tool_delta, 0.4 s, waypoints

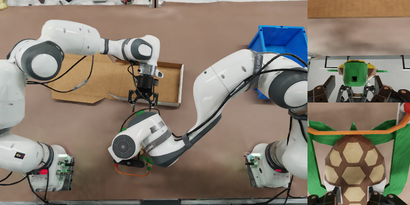R -78 917 177, 3 97 26, -99 0 13, 47. L -59 914 298, -13 38 -92, 99 3 -12, 71. Camera 1036, 0 93 36, 100 0 0

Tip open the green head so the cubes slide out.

R500500500500500500459 L498500513500501504501
